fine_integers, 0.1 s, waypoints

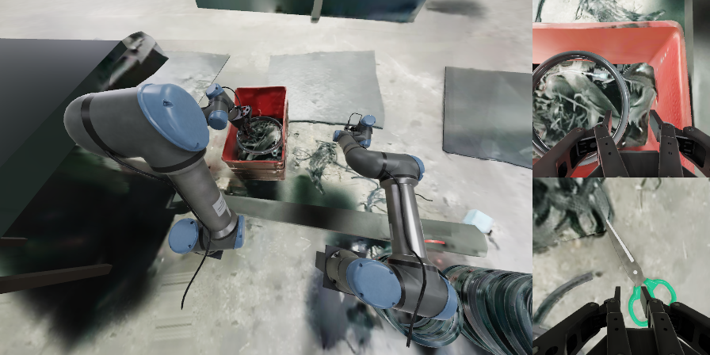R 903 -437 54, 23 -1 -97, 96 -16 23, 28. L 588 247 402, 5 -35 -94, -99 -13 0, 52. Camera 50 -30 1125, 36 16 -92, 21 -97 -9
90274,-43747,5364,22574,19265,2564,2815,58779,24660,40209,21667,-19021,3956,5240

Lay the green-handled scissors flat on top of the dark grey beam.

90238,-48357,4864,19711,21678,3409,2848,58869,24662,40199,21706,-19005,3944,5254
